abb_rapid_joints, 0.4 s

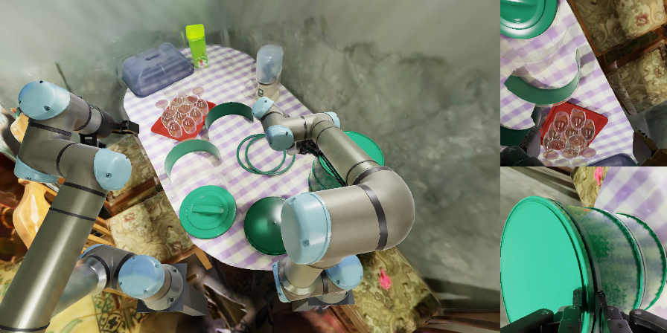R joints 97 -88 112 -100 -134 22, 421 -298 230, -9 -70 -70, 10 70 -71, 16. L joints 72 -126 112 -104 -83 -16, 377 358 429, 48 -1 -88, -1 100 -1, 88. Camera -164 -33 1039, 55 0 -83, -3 -100 -2
T_ROB_R: MoveAbsJ [97.3,-88.0,112.3,-100.1,-133.8,21.7], vmax, fine, tool0;
T_ROB_R: g_MoveTo 15.5;
T_ROB_L: MoveAbsJ [72.4,-126.2,111.9,-103.8,-82.6,-15.5], vmax, fine, tool0;
T_ROB_L: g_MoveTo 87.6;

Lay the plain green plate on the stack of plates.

T_ROB_R: MoveAbsJ [97.3,-88.0,112.2,-99.9,-133.8,21.7], vmax, fine, tool0;
T_ROB_R: g_MoveTo 14.1;
